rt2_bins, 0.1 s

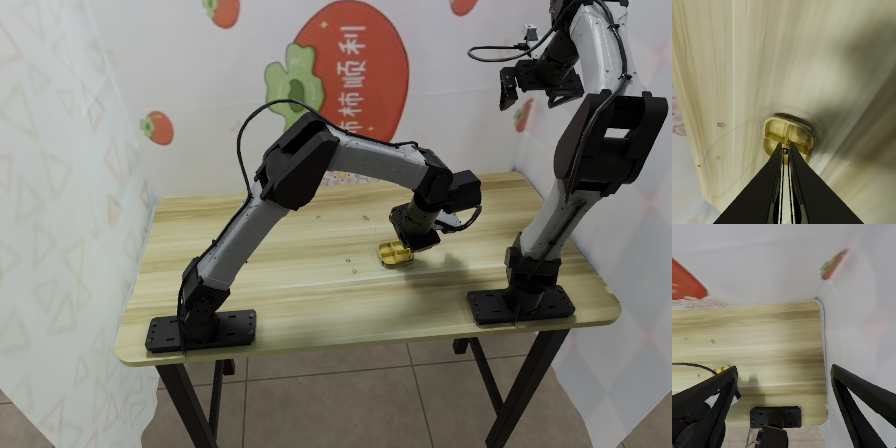R 268 -357 312, 46 0 -89, -1 -100 -1, 98. L 162 -114 49, 38 4 -92, -88 -27 -38, 8. Camera -529 105 724, 75 -7 -66, -10 -100 0

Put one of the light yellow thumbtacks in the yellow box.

0 128 128 128 128 128 128 0 128 128 128 128 127 129 255
